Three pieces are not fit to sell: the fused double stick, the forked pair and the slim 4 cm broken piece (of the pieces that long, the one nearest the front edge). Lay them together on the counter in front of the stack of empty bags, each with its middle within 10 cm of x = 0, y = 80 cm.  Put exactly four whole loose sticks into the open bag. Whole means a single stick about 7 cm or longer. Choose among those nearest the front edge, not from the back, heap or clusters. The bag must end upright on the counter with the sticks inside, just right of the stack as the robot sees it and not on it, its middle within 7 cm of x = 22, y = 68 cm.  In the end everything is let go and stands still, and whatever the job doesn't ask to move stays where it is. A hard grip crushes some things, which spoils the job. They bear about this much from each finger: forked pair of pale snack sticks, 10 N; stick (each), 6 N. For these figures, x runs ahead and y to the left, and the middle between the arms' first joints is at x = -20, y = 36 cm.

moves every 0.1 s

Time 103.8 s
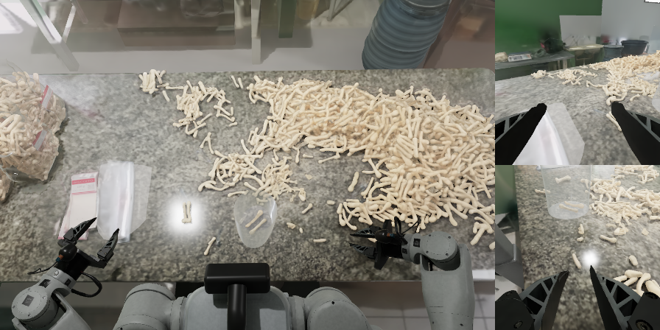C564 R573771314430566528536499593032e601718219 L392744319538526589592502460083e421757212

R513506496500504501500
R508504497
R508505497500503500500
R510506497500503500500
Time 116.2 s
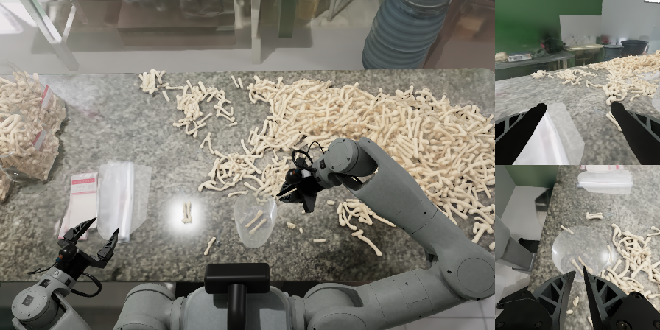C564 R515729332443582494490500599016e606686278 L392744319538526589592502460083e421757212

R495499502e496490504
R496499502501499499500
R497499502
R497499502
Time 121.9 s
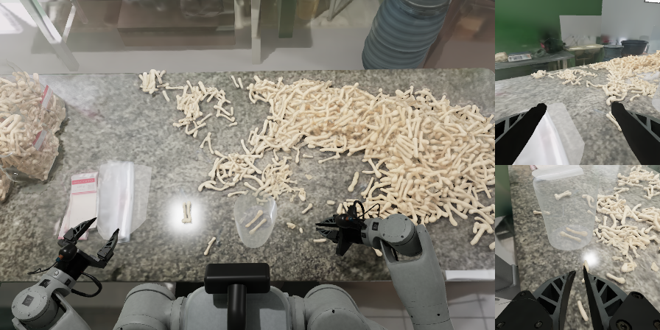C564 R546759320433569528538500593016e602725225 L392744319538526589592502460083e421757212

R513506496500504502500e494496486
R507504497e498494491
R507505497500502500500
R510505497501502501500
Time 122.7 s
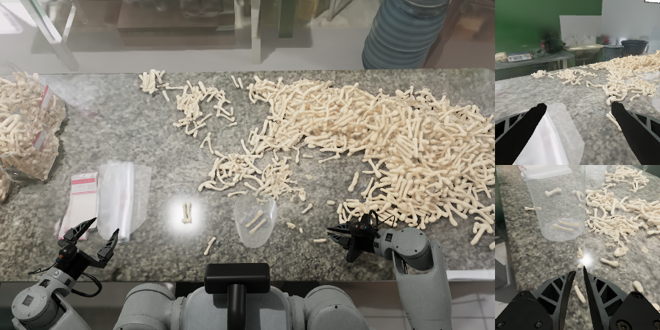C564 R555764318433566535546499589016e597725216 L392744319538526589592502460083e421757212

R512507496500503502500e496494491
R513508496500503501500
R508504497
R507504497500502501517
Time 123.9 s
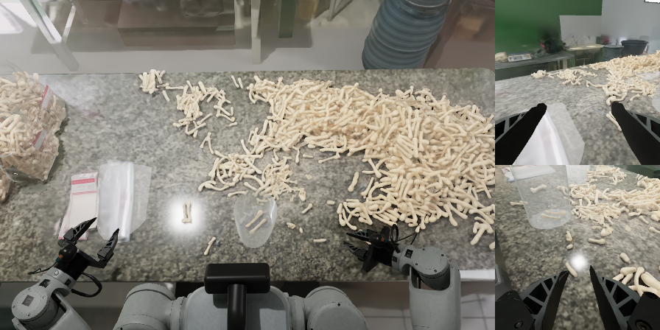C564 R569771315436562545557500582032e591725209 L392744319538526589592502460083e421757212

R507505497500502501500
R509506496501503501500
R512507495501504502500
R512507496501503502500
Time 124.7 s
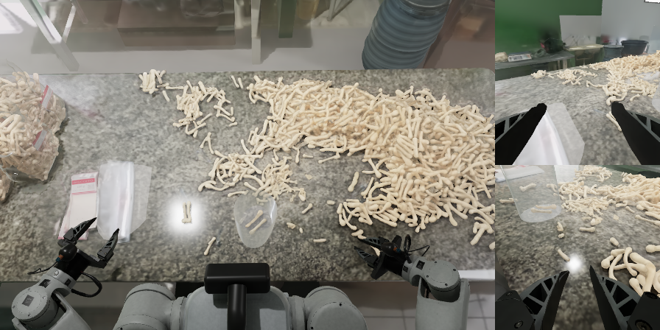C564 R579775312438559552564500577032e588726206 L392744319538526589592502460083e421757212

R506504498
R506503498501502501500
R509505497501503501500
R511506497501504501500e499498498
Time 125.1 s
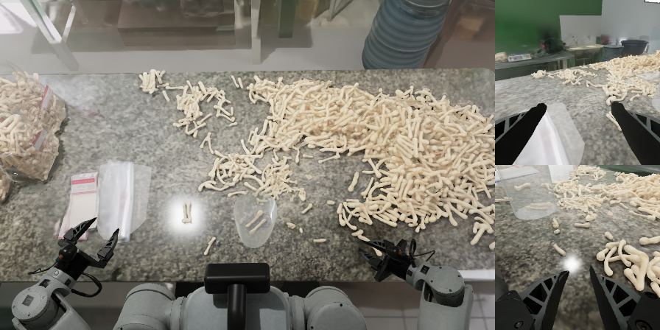C564 R583777311440558555567499574032e587727205 L392744319538526589592502460083e421757212

R511506497501503501500e500498499
R512508496500503502500
R512507496501503502500
R511506497501503501500
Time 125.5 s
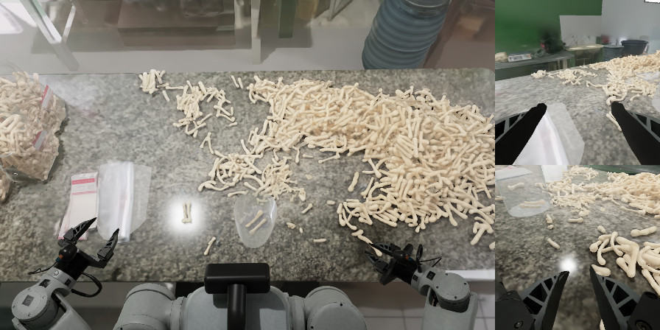C564 R588780310441557558570499571032e587727205 L392744319538526589592502460083e421757212

R511506497501503502500
R506503499
R507504498501502501500
R509505498501503501500
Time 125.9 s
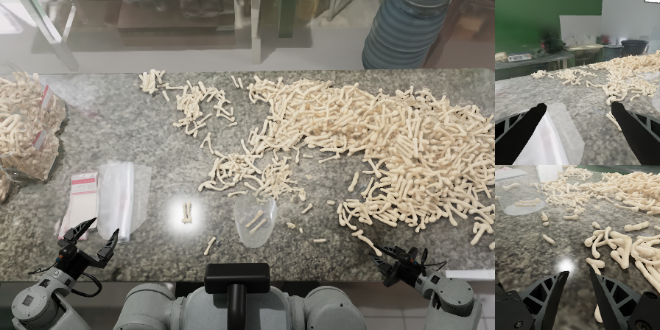C564 R592782309443555561573500569032e586728205 L392744319538526589592502460083e421757212

R511507497501504501500e500498499
R511506497501503501500e501497500
R510507496500502501500
R508505497501502501500
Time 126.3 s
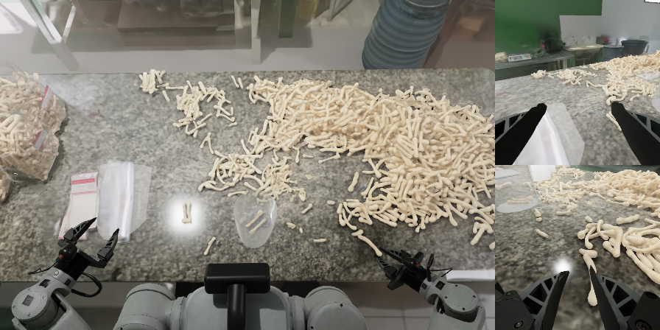C564 R597784308445554564576499565032e586728205 L392744319538526589592502460083e421757212

R507504498501502501500
R507504498501502501500
R506503499501502501500
R505503499
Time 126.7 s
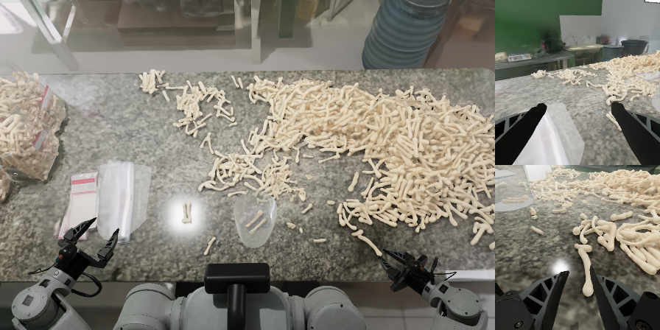C564 R600786307447553566578499563032e586728205 L392744319538526589592502460083e421757212

R502502499e503496501
R502502500501501501500e503495500
R503503498
R504504498500501501500
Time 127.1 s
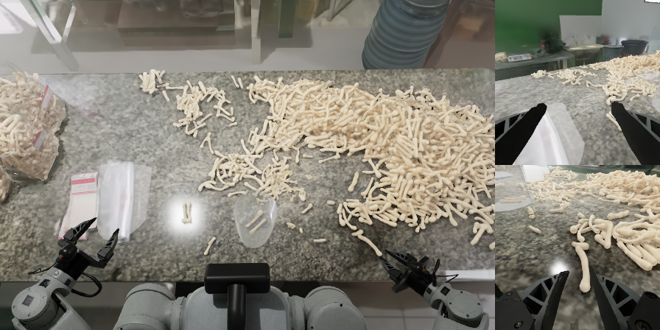C564 R602787306448552568579499562032e587727205 L392744319538526589592502460083e421757212

R503503499
R502502500500501501500
R502501500
R502501500
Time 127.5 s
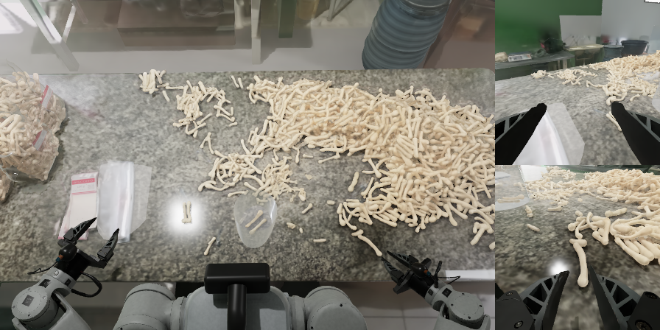C564 R604788306448552568580500561032e587728206 L392744319538526589592502460083e421757212

R502501500501501500500
R501501501
R501501500
R501501500
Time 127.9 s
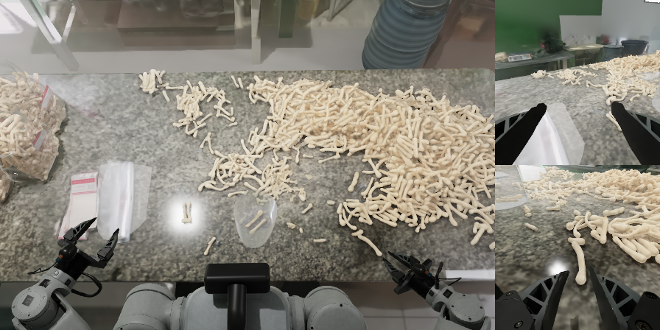C564 R605788306449551569580499560032e587728206 L392744319538526589592502460083e421757212

R501501500501501501500
R501501500
R501502500e503496501
R501501500e503496501
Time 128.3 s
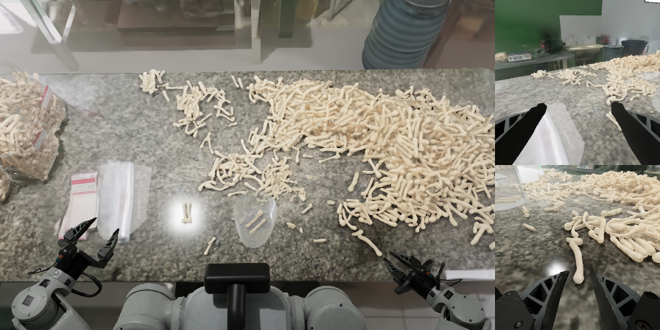C564 R606788306449550570581499559032e587728206 L392744319538526589592502460083e421757212

R501502499
R501502499
R501502500500501500500
hold
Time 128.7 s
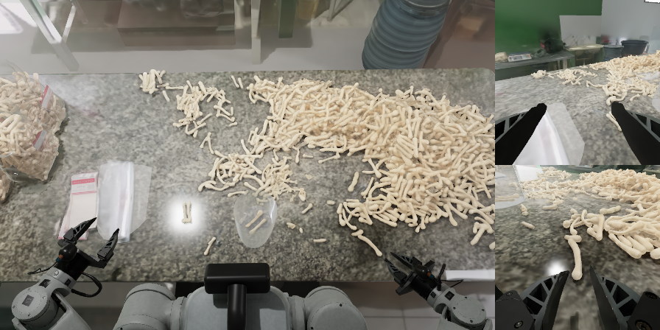C564 R607789305450551570581499558032e588727206 L392744319538526589592502460083e421757212

hold
hold
hold
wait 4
R498503502500500501492
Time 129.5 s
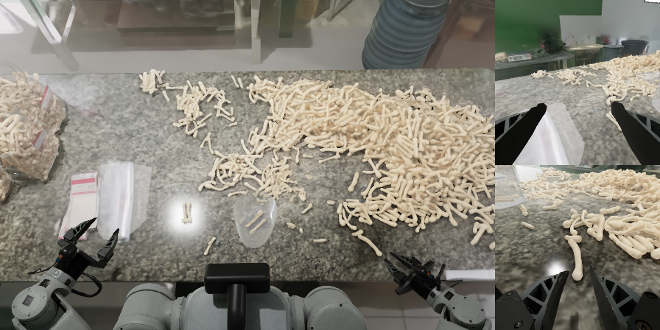C564 R606789306450550570581500558030e588728206 L392744319538526589592502460083e421757212

R495506504500500501492
R495507505
R496506505
R497504504
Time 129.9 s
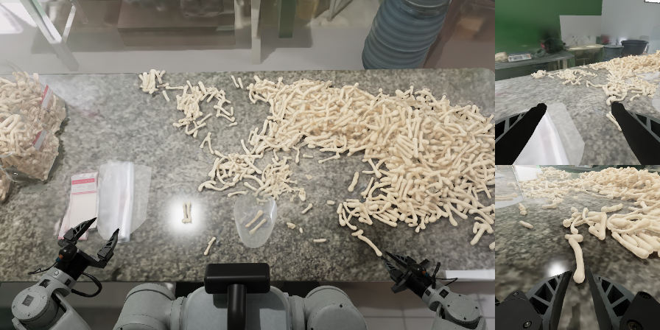C564 R604792307450550570582500558025e588729207 L392744319538526589592502460083e421757212

R497504503
R498505503
R498505503
R499505502
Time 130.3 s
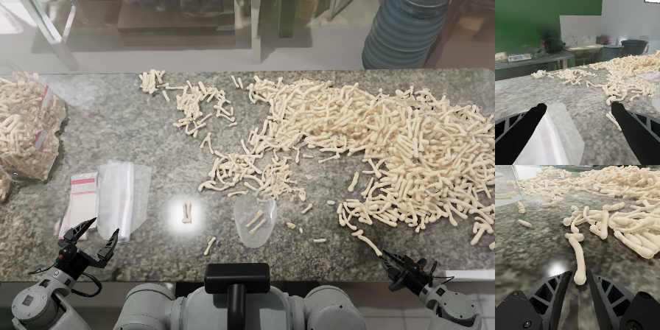C564 R603794308450550570581500558025e588730207 L392744319538526589592502460083e421757212

R499505501
R499504501
R500504501
R500503501
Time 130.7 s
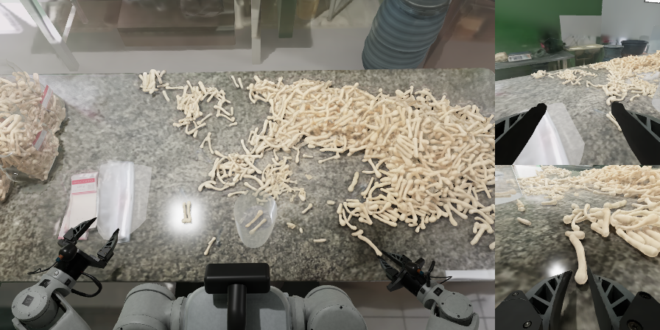C564 R603795309450550570581500558025e588731208 L392744319538526589592502460083e421757212

R501502501
R501502501
R501503500
R501503500
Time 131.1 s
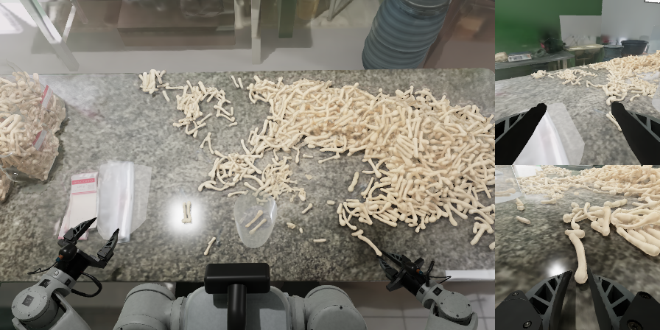C564 R603796309450550570581500558025e588731208 L392744319538526589592502460083e421757212

R501503500
R501503500
R501503500
R501503500500499500500
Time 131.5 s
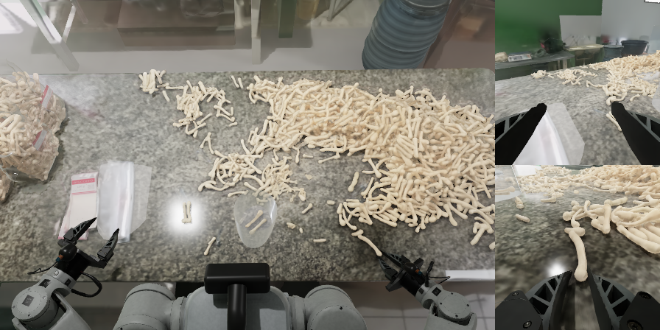C564 R603798309449550570581500558025e588731209 L392744319538526589592502460083e421757212

R501503500
R500503500
R500503500
R501502500
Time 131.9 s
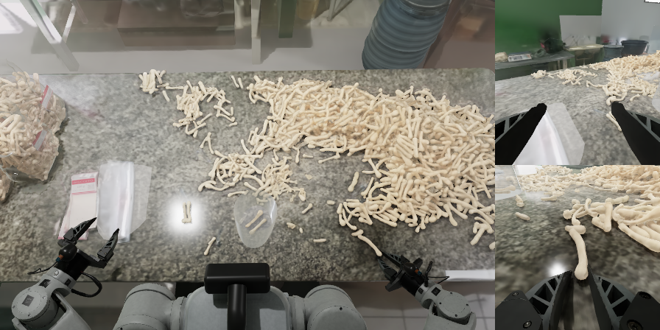C564 R602799309449550570581501559025e588732209 L392744319538526589592502460083e421757212

R501501500501500500490
R501500500501500500490
R501500500500500500495
hold
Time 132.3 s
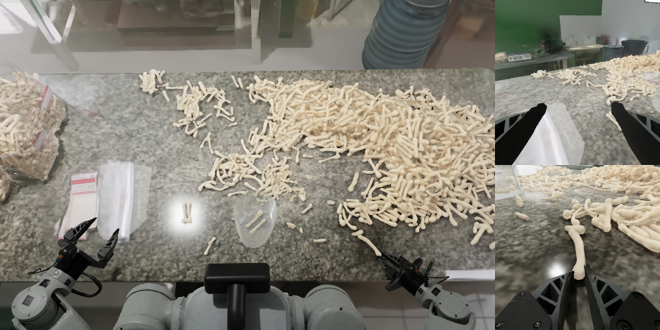C564 R603799309449549570581500559017e588732209 L392744319538526589592502460083e421757212

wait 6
R500486500
R499473500
R486463503499494499500
R474459506497488498500
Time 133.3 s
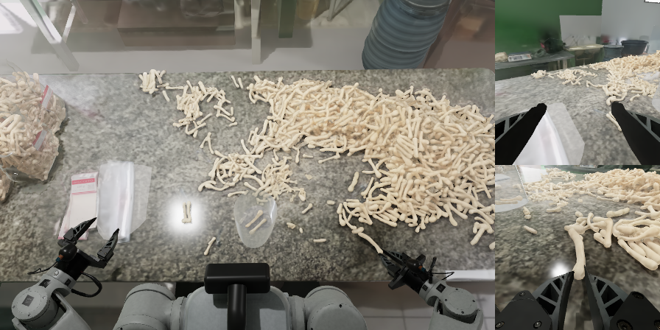C564 R599787310446551567578501563017e589727208 L392744319538526589592502460083e421757212

R465459511497484496500
R460463512497483495500
R458465512497482495500
R459465512497481495500e516494516
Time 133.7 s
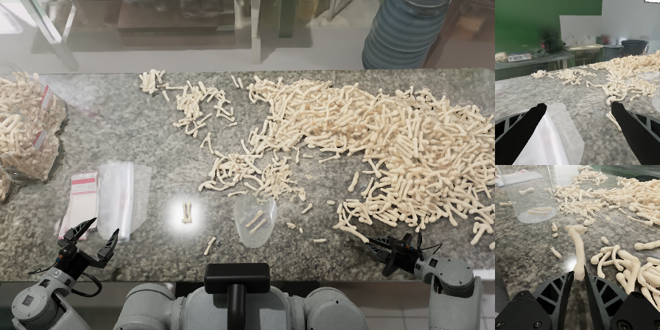C564 R583772314435558549560501580017e595721211 L392744319538526589592502460083e421757212

R460465512497481495500e517495521
R460463514499482495500
R459463513499482495500
R459464512499482495500
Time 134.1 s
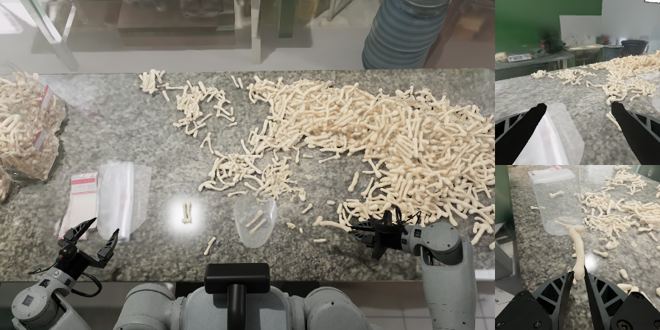C564 R567757319429564528538501593017e603717223 L392744319538526589592502460083e421757212

R459465513499483494500
R458466513499483494500
R456469513500484494500
R456471514500486493500
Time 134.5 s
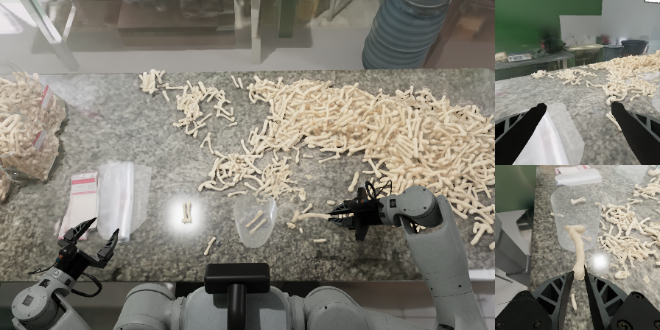C564 R549744325430571510516501599017e610711240 L392744319538526589592502460083e421757212

R469481509500491495500
R482490505501495497500
R488494504501497498500e501499514
R487493504501497498500e501498515
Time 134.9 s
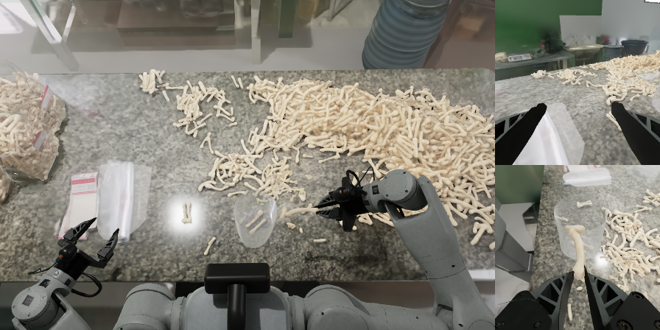C564 R541739327433574506509500600017e612707251 L392744319538526589592502460083e421757212

R487493504500497499500
R487493504500497499500
R488494504500497498500
R490495503500498498500
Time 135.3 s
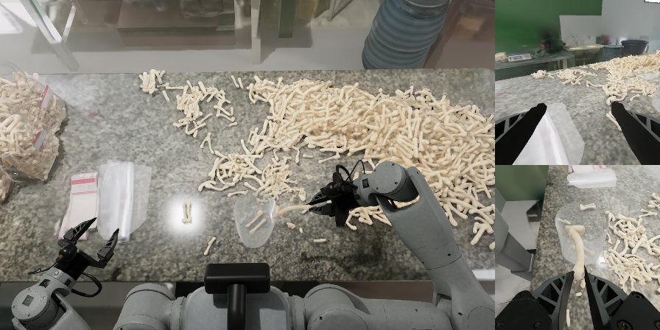C564 R536737328434575502504501600017e612704257 L392744319538526589592502460083e421757212

R490495504501498498500
R488494505501497498500
R487493504500497498500
R488493505500498498500
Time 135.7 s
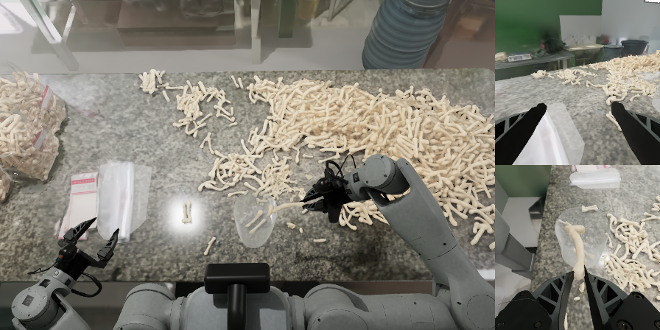C564 R531735330436577500501501600017e612700263 L392744319538526589592502460083e421757212

R488493505501497499500
R488494505501497499500
R488494505500498498500
R490494504500498498500
